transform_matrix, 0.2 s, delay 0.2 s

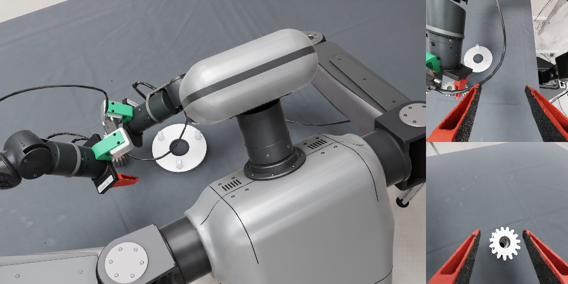R 418 176 118, 27 74 -61, 93 -35 -1, 61. L 273 183 228, 0 -64 -77, -100 0 0, 61. Camera -226 235 1188, 43 -21 -88, -44 -90 0
right matrix: 0.227 0.935 0.273 0.418 0.570 -0.355 0.741 0.176 0.790 -0.013 -0.613 0.118; gripper: 0.061
left matrix: 0.005 -1.000 -0.001 0.273 -0.768 -0.003 -0.641 0.183 0.641 0.004 -0.768 0.228; gripper: 0.061

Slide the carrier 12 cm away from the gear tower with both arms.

right matrix: 0.220 0.936 0.273 0.420 0.573 -0.351 0.740 0.177 0.789 -0.006 -0.614 0.184; gripper: 0.062
left matrix: 0.003 -1.000 -0.002 0.273 -0.767 -0.001 -0.641 0.183 0.641 0.003 -0.767 0.228
